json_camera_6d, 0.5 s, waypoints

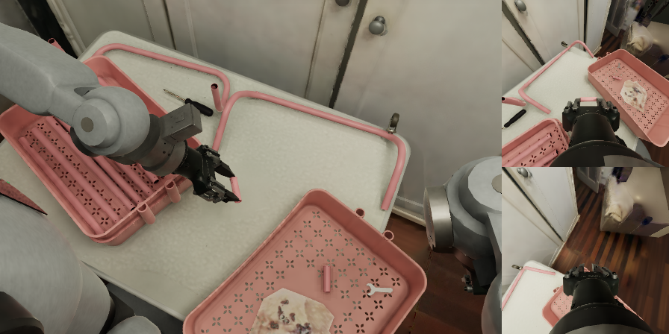R 332 163 592, 38 44 82, -5 89 -46, 24. L -32 40 763, 54 34 77, 17 85 -50, 49. Camera 833, 0 -46 -89
{"right": {"position": [0.332, 0.163, 0.592], "rotation": [0.925, -0.131, -0.356, -0.049, 0.889, -0.455], "gripper": 0.024}, "left": {"position": [-0.032, 0.040, 0.763], "rotation": [0.826, -0.402, -0.395, 0.173, 0.848, -0.500], "gripper": 0.049}}

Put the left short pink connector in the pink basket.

{"right": {"position": [0.332, 0.163, 0.592], "rotation": [0.925, -0.130, -0.357, -0.050, 0.890, -0.454], "gripper": 0.025}, "left": {"position": [0.097, 0.164, 0.743], "rotation": [0.806, -0.236, -0.543, -0.075, 0.869, -0.489], "gripper": 0.006}}
